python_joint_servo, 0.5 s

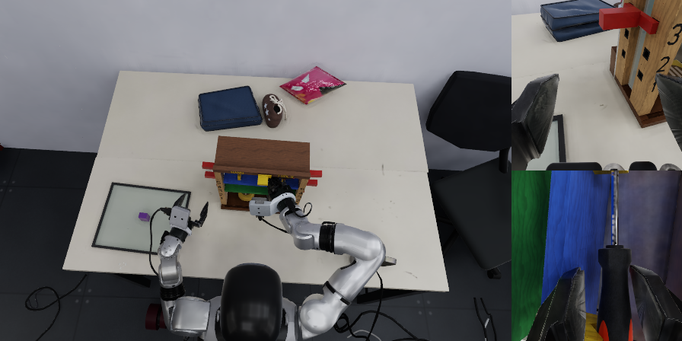R joints -120 -61 97 -35 44 51 -17, 362 -33 229, 87 40 -30, 27 12 95, 34. L joints -8 18 25 -37 -15 44 -28, 320 185 125, 95 -29 -15, -29 -96 0, 70. Camera -18 10 1096, 42 -1 -91, 3 -100 2
right.servo_j([-2.098, -1.065, 1.687, -0.612, 0.762, 0.891, -0.290])
right.gripper.move(0.034)
left.servo_j([-0.144, 0.308, 0.428, -0.650, -0.264, 0.769, -0.493])
left.gripper.move(0.070)

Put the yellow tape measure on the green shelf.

right.servo_j([-2.112, -1.077, 1.677, -0.649, 0.775, 0.916, -0.316])
right.gripper.move(0.035)
left.servo_j([0.015, 0.548, 0.190, -1.040, -0.799, 0.866, 0.320])
left.gripper.move(0.076)
